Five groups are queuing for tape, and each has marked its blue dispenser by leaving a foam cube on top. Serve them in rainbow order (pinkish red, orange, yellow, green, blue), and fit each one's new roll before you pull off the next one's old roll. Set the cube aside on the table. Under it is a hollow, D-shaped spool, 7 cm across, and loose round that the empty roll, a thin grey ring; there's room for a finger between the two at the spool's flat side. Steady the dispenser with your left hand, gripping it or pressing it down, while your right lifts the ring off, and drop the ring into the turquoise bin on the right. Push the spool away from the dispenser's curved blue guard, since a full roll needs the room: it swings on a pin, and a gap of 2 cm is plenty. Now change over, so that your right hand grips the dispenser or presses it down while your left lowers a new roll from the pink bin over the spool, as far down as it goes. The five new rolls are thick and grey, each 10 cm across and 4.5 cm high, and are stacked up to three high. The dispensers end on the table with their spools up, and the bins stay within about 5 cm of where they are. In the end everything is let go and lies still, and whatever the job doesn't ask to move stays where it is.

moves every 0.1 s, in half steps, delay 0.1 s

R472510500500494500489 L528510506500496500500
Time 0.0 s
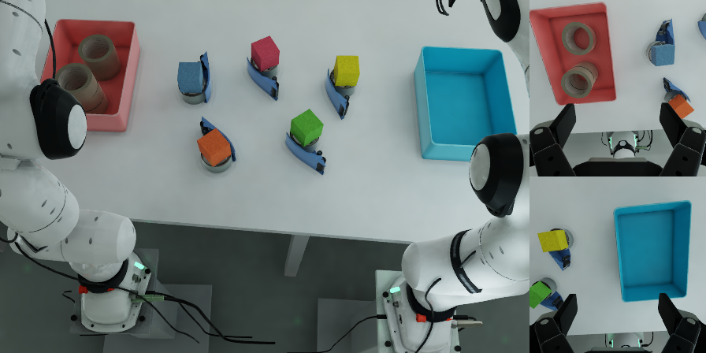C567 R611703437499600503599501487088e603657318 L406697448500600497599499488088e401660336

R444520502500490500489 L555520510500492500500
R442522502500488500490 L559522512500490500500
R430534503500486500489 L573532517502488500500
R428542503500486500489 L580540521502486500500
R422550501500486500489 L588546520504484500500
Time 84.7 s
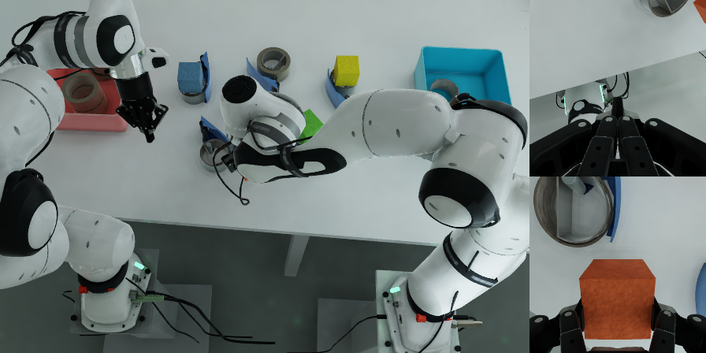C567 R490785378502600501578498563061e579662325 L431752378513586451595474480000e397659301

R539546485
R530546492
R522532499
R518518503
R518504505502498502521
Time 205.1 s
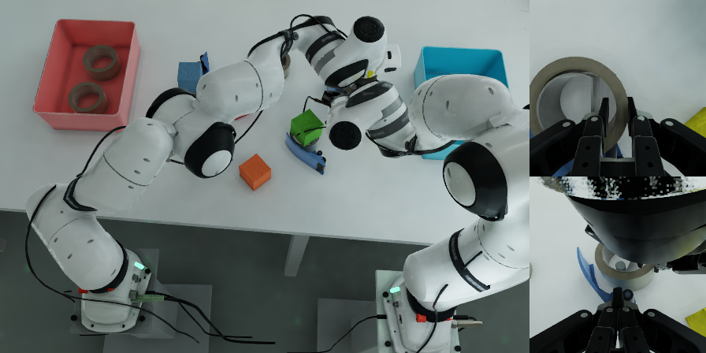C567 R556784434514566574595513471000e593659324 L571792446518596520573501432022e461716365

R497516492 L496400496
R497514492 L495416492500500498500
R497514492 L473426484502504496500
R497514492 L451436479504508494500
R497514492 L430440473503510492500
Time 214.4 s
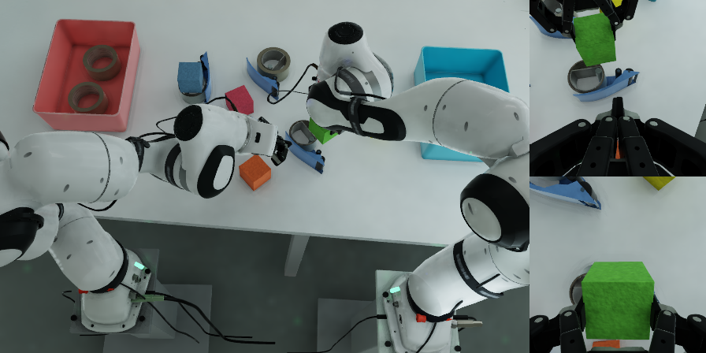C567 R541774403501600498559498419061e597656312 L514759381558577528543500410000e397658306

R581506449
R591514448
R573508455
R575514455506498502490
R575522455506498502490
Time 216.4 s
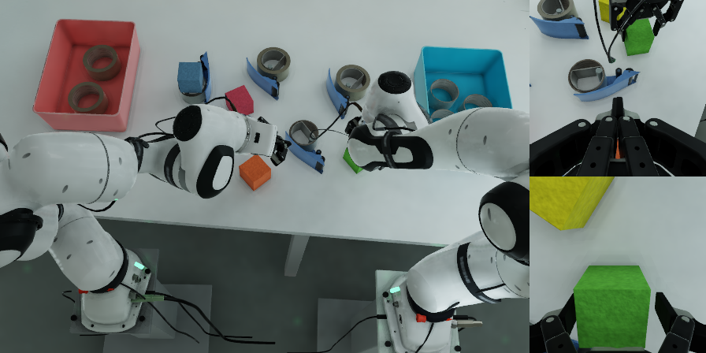C567 R567795390500600499559500419082e603655306 L514758380558577528543501410000e397658306

R502494500
R500494498
R500494498
R500494498
R500494498
R500466498 L531504508
R500438498 L559506514
R500440496 L559508516
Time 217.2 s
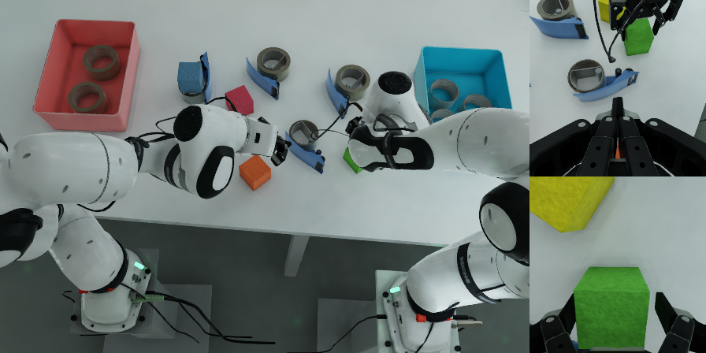C567 R567794390500600500559500420082e603655305 L514758380558576528543501410000e398658306

R500434498498498500500 L578522527
R498434498498494500500 L590538534
R498436500496490498500 L605546541
R490442505494480500500 L605566541
R485448509492472501500 L601582541
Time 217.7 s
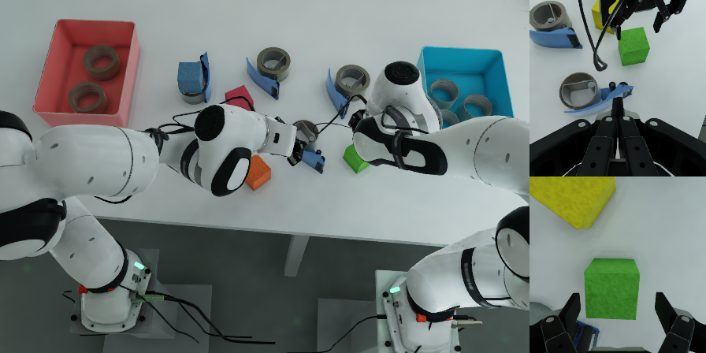C567 R567784390500600501561501421082e607656297 L525760381557577528542502409000e407658311

R479456511490468501500 L591588538
R465462516488460501500 L572594531
R453466521486454503500 L554598526
R442472526484448503500 L539574517
R434482530482446503500 L531550514
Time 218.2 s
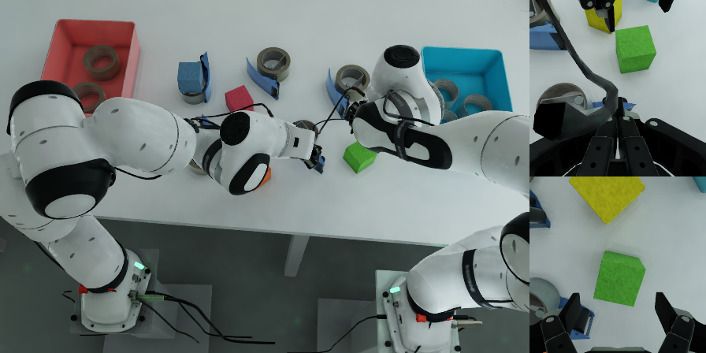C567 R565775392500600498578499437082e608656296 L534774385557577527543500410000e421661326

R428494535480446503490 L525526514
R424502537480446503490 L519512517
R422508537478448503480 L517510517
R420510535478448503489 L515512515
R418512536478448505480 L515514513
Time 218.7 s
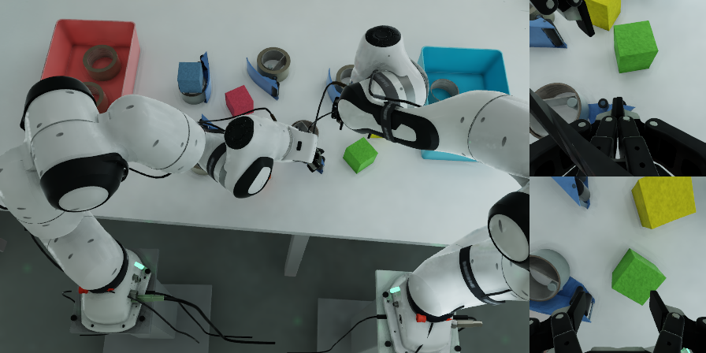C567 R558772398502600494595496468067e604655304 L536777385558577527543499410000e424662330

R418512534478448505490 L513514509
R418516534478448505481 L509512507
R418518532478448505490 L504506504
R418526532476448506481
R418530530476448506489 L498494500
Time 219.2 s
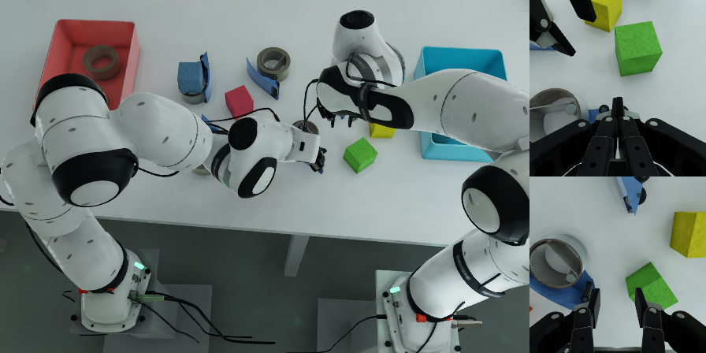C567 R549773404506599488600495502041e597657316 L538779387558577528543501410000e427664332

R422540525478450505480 L496494498
R427542521480454505489 L494494498
R437540512480462503491 L494496498
R448538503482474503500 L494494496
R456534501486482503500 L496494496
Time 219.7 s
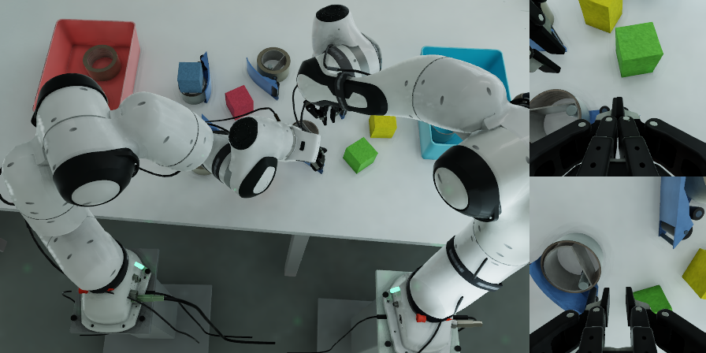C567 R542778409510598483595496531021e589660325 L538779387558577528543500410000e427664332

R462532497488488505500 L496494496
R464530494488490505500 L496494496
R464528496490492505500 L496494496
R464530498490492505500 L496494496
R462530499492494505500 L496496496
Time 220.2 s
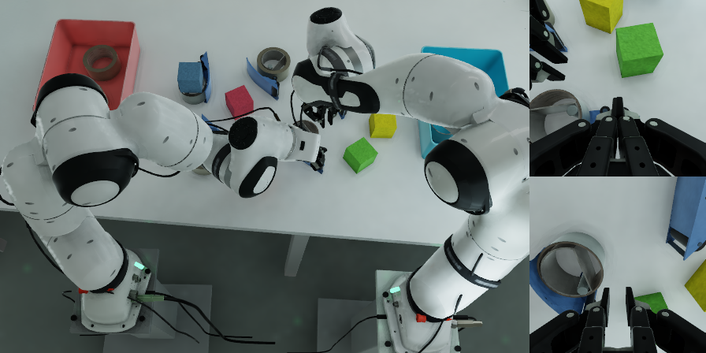C567 R542782409512598481592496538021e587662328 L538779387558576528543500410000e427664332

R462526501492496505500 L496500494
R462522501492498505500 L494502494
R464518500492498505500 L494504494
R464516500492498505500 L496504496
R464514498492498505500 L498502498
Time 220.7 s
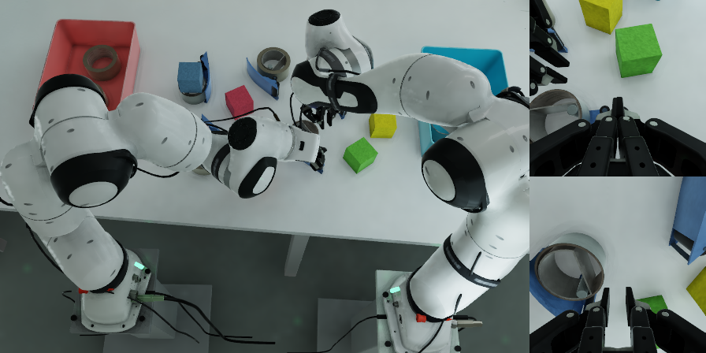C567 R541783409512597481592496539021e586662330 L538778387558576528543501410000e427664331

R464514498492498505500
R468514498494498504500
R478510497494500502500
R490506497
hold
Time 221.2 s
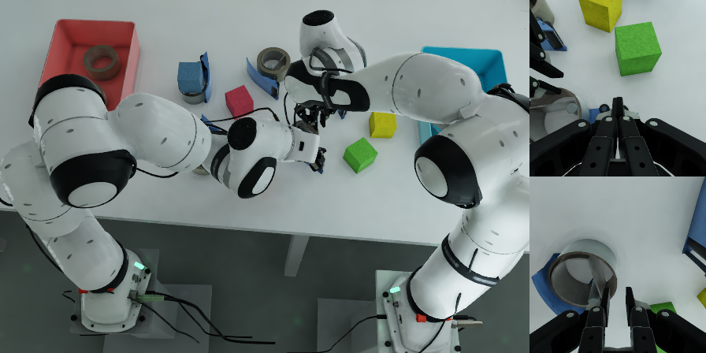C567 R537785409510597479591499540021e584664332 L538779387558577528543500410000e427664331

R504494498
R506492498
R506494498
R506496498
R506496498
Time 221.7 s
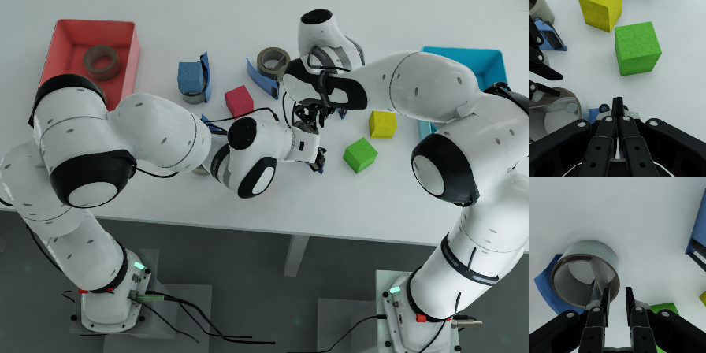C567 R536785409510597478592500540021e583664333 L538779387558577528543500410000e427663331

R506496498
R504496498
R504496496
R504496496
R502496496
R502498496
R502500496
R504502496
R504502496
R502502496
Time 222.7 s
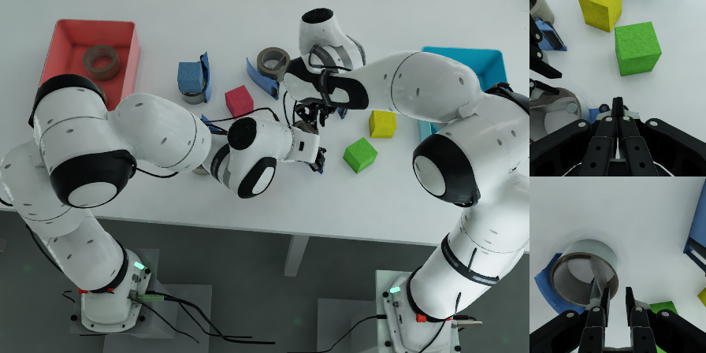C567 R537785409510597478592500540021e583664332 L538779387558577528543500410000e427663331

hold
hold
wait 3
R498508504 L498516502
R498514506 L498530504
R496524506 L498538504
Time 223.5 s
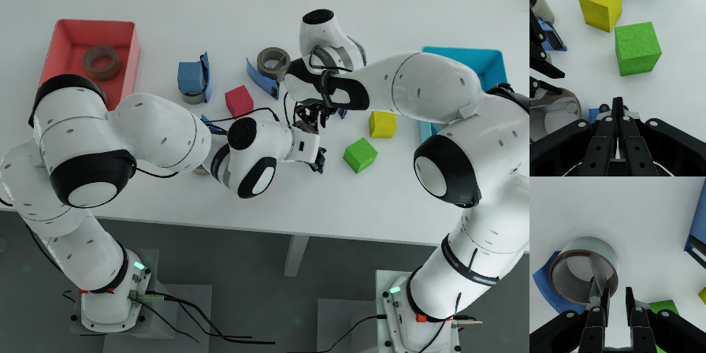C567 R537785408510597477592500540021e584664332 L538779387558577528543500410000e427664331

R496534506 L500544504
R496540506 L504544504
R497546508 L506542504
R495548510 L508534503
R495552512 L508526501
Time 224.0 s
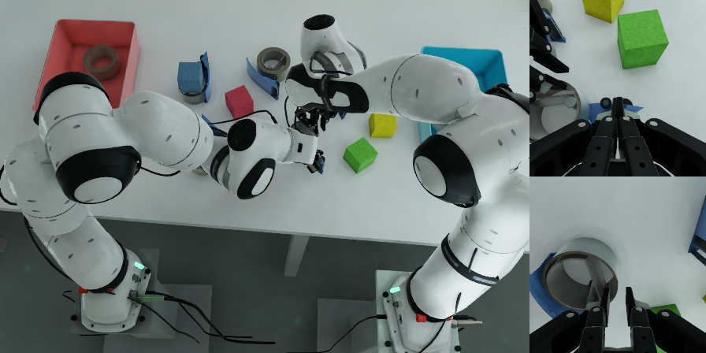C567 R538788407510597478592500540021e583664332 L536783387556578527544500410000e428665333

R493542513 L510518501
R493532513 L510516501
R493524513500498500479 L510516501
R493518513500498500479 L510516501
R493516513500500500481 L508516501
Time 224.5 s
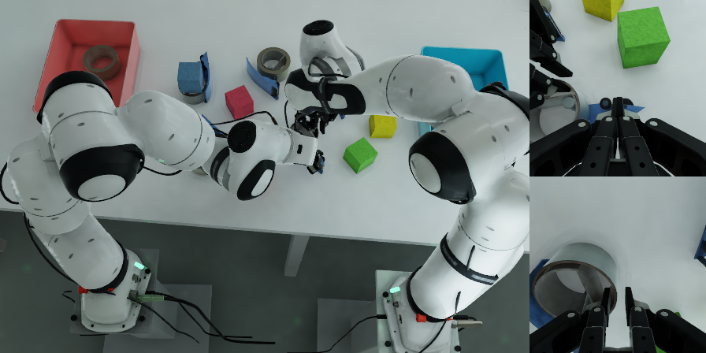C567 R538792408510597478592500540012e582665334 L537784387557577528543500410000e429665334

R495516508498500500495 L504516500
R495514508 L500516498
R495514508 L498516498
R495514508 L498516498
R494514506 L498516498
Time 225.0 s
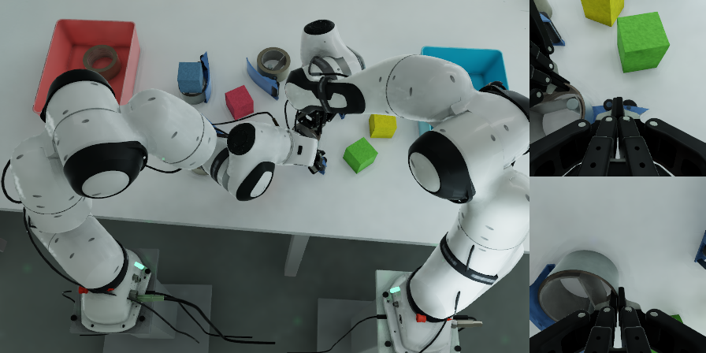C567 R537793408509597478591501540004e582665334 L538784387559576529543501410000e430666336

R494514506 L498516498
R494514506 L498516498
R494490506 L498516498
R494468506 L498516498
R494450506 L498516498
R496438504 L498516498
R498432502 L498516496
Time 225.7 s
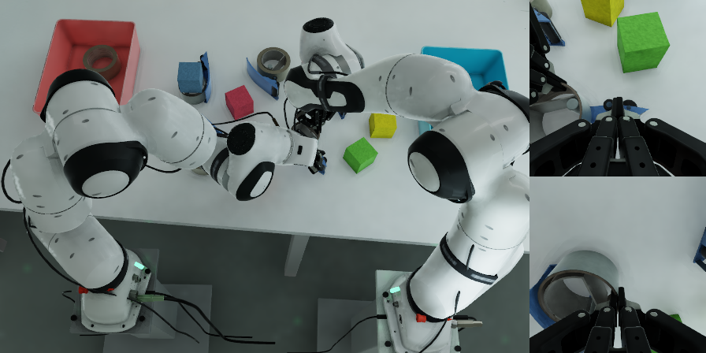C567 R537791409509597478591501541004e582665334 L538784388559576529543501410000e430666336

R500438502 L498516496
R502438500 L498516496
R504438498 L498516496
R504438498 L498516496
R504438496 L498516496
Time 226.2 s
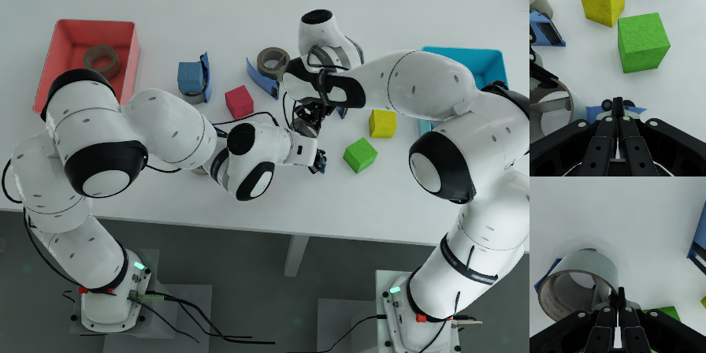C567 R536787409510597477591501541004e583665334 L538784388559576529543501410000e430666336

R504440496 L498516494
R506440494 L498516494
R506444494 L498516494
R506450494 L498516494
R508456493 L498516494
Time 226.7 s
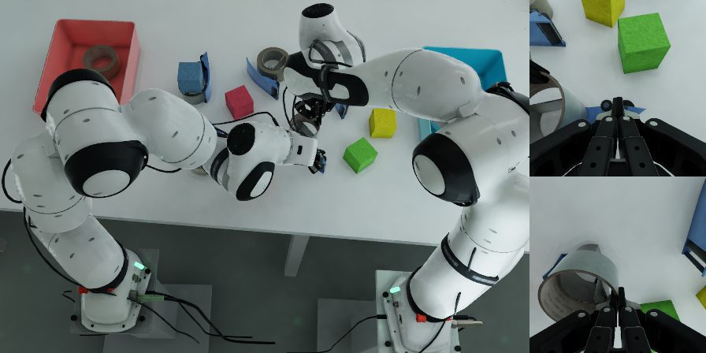C567 R536782410509597477591501541004e583664333 L538784388559575529543501410000e430666336

R508460493 L498516494
R508462493 L498516494
R508462493 L498516494
R507462491 L498516494
R507466491 L498516494
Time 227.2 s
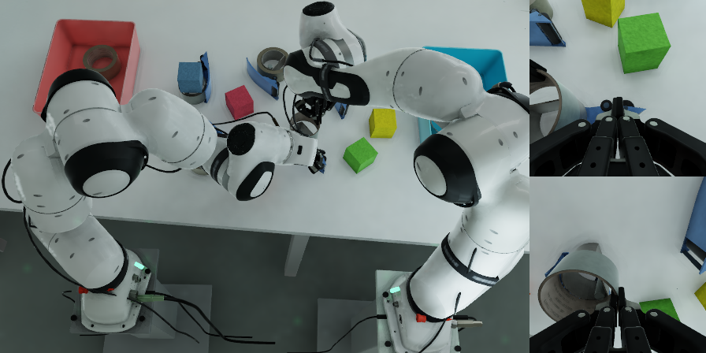C567 R536781410509597477591501541004e584664332 L538784388559575529543501410000e430666336

R507478491 L496516494
R506492494 L496516494
R506504496 L496516494
R506512496 L496516494
R506512498 L496516494
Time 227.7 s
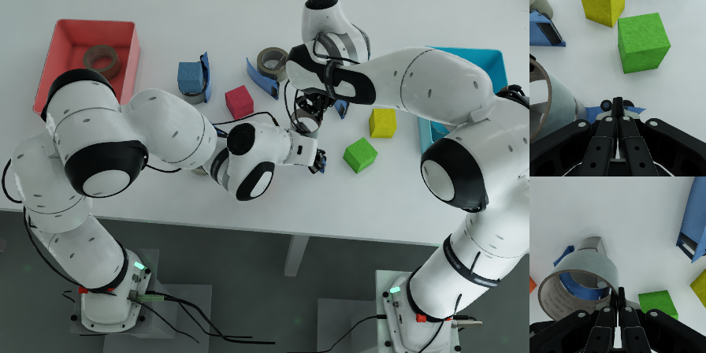C567 R536776409508597477591502541004e586662329 L538784388559575529543501410000e430666336

R504510500 L496516494
R502506504 L496516494
R500504506 L496516494
R500502506 L496516494
R498502506 L496516494
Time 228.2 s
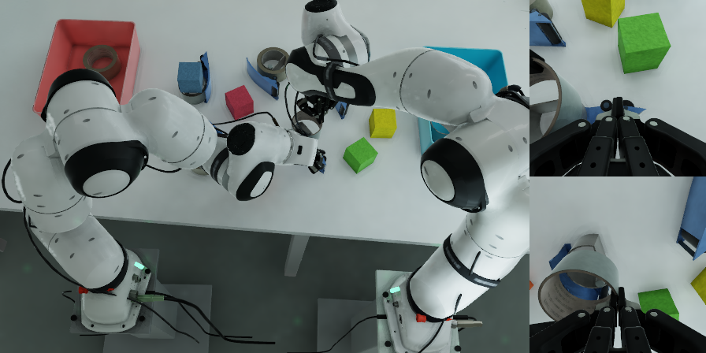C567 R537777408509597477592501540004e586662329 L538784388559575529543501410000e430666336

R498502504 L496516494
R498502504 L496516494
L496516494
L496516494
L496516494
L496516494
L496516494
R514478501500496498496 L496516494
R530454502500494498496 L496516494
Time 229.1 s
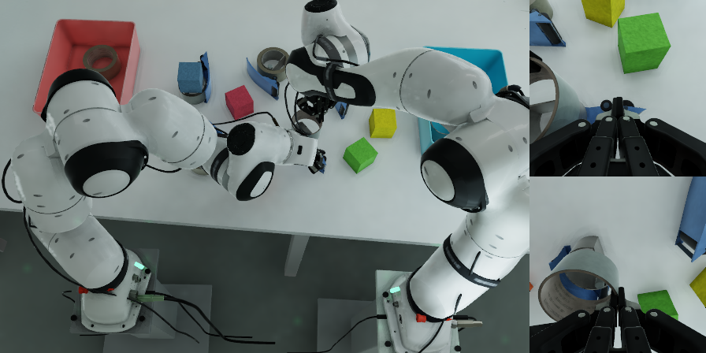C567 R537777409510597478592500540004e586662329 L538784388559575529543501410000e430666336

R556442500500490500496 L496516494
R576430497500488502496 L496516494
R592428494498484502496 L496516494
R602438489498484502496 L496516494
R603450483496484502496 L496516494
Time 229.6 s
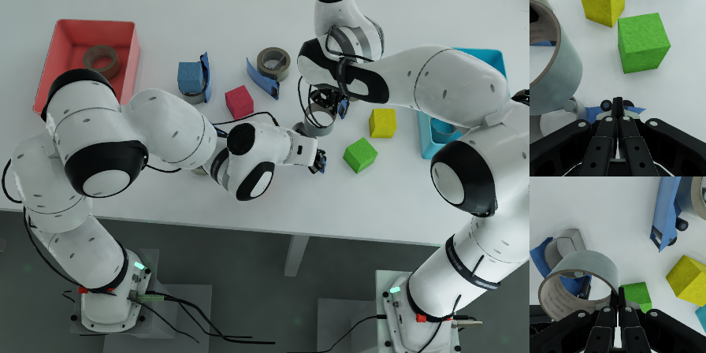C567 R547770412512597480590498544004e590660326 L538784388559575529543501410000e430666336

R603458481496482504496 L496516494
R573470479496486504496 L496516494
R575472479496486504496 L496516494
R579472479496484502496 L496516494
R593472482496482502496 L496516494
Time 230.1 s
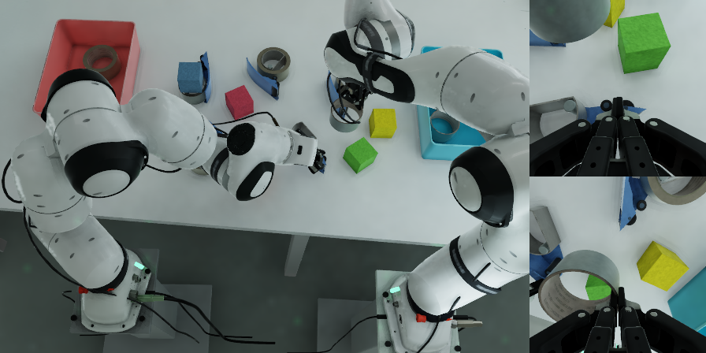C567 R563765412513597480587498549004e595658321 L538784388559575529543501410000e430666336

R571474481496486504496 L496516494
R575474481496486504496 L496516494
R579474479496486504496 L496516494
R591474480496484502496 L496516494
R571478479496486504496 L496516494
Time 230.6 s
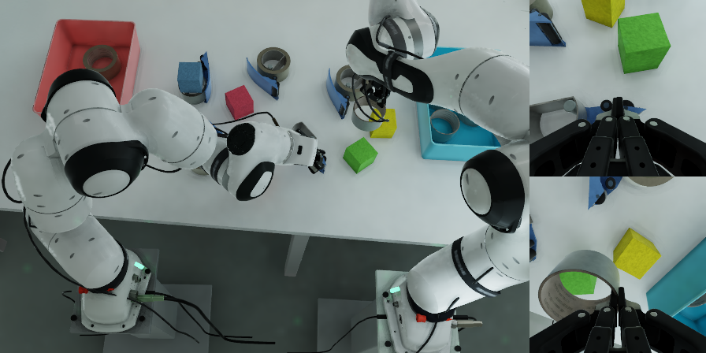C567 R577763413515597481584498555004e599657317 L538784388559575529543501410000e430666336

R573478479498486504496 L496516494
R577478479498484504496 L496516494
R589478480498484504496 L496516494
R569482481498486504496 L496516494
R571482483498486506496 L496516494
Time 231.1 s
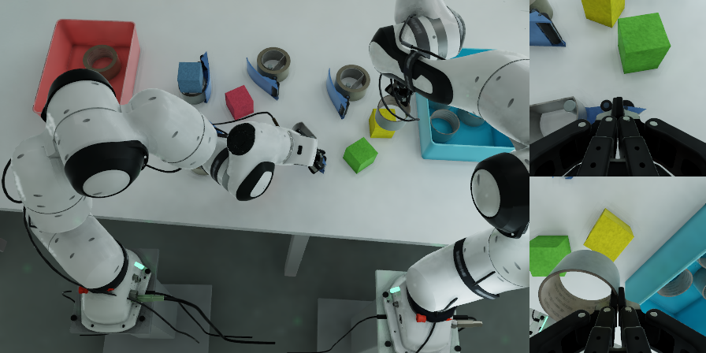C567 R592761413517597481580497559004e602656314 L538784388559575529543501410000e430666336

R575484483498484506496 L496516494
R587486486498484504496 L496516494
R567488486498486506496 L496516494
R567490488500486506496 L496516494
R573490487500484506496 L496516494
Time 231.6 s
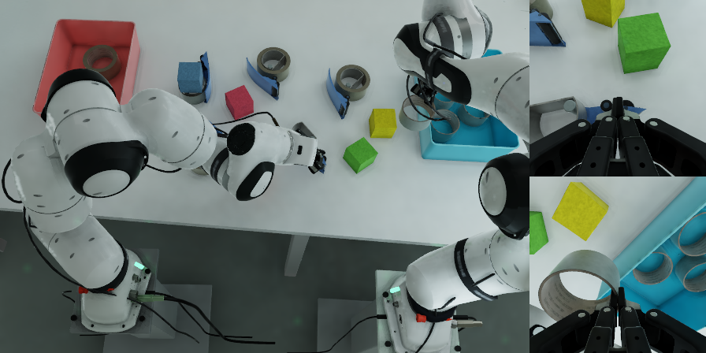C567 R606759413518597481577498564004e605656312 L538784388559575529543501410000e430666336

R585490488500482504496 L496516494
R565490486500486506496 L496516494
R567492488500486506496 L496516494
R571492487500484506496 L496516494
R583494488500482506496 L496516494
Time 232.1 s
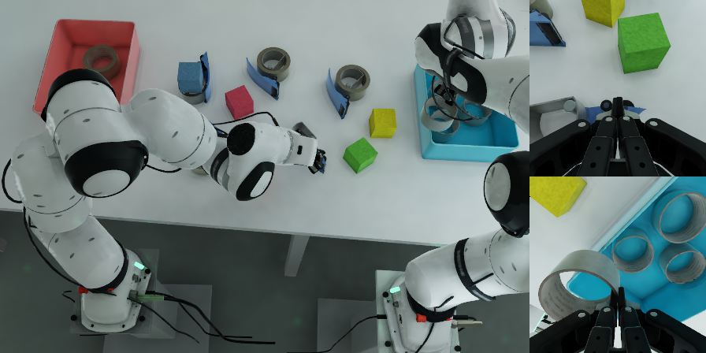C567 R620759413519597482573498568004e607656311 L538784388559575529543501410000e430666336

R563494488500486506496 L496516494
R567498488500486506496 L496516494
R571500489500486504496 L496516494
R584504490500484504496 L496516494
R563502490500486504496 L496516494
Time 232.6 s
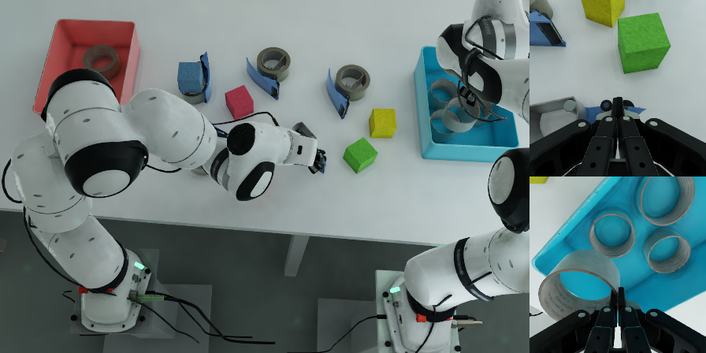C567 R634760413519597484569499573004e609656311 L538784388559575529543501410000e430666336

R566510492500486504496 L496516494
R570518495498484504496 L496516494
R584524496498484502496 L496516494
R578546497498484502496 L496516494
R564560498498486502496 L496516494
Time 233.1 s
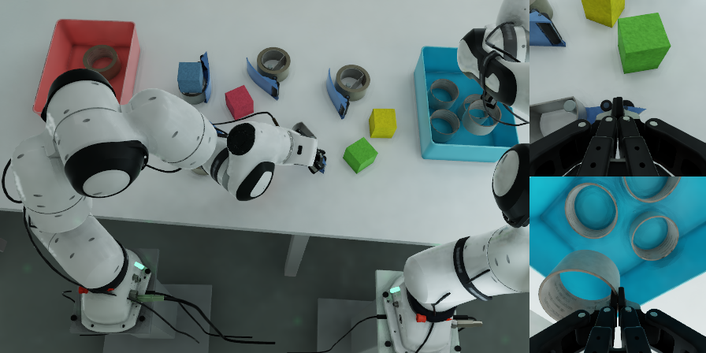C567 R648762412519597486564498577004e610656311 L538784388559575529543501410000e430666336

R544566499496488502496 L496516494
R530556500496490502496 L496516494
R518546501496492502496 L496516494
R512538501498494502496 L496516494
R506532500 L496516494
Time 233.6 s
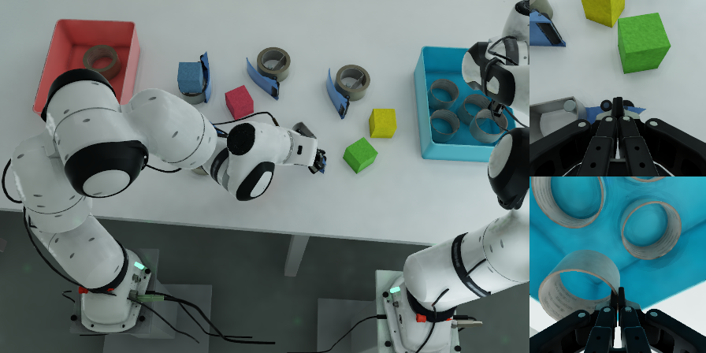C567 R655772412521597486561498580004e610657317 L538784388559575529543501410000e430666336

R506528498 L496516494
R506524496 L496516494
R506522496 L496516494
R506522498 L496516494
R506522498 L496516494
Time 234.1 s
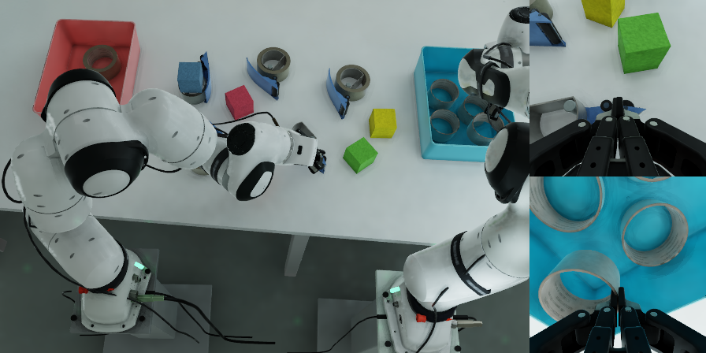C567 R655776412521597487560498580004e609658319 L538784388559575529543501410000e430666336

R506518498 L496516494
R506512498 L496516494
R504508498 L496516494
R504504500 L496516494
R504504500 L496516494
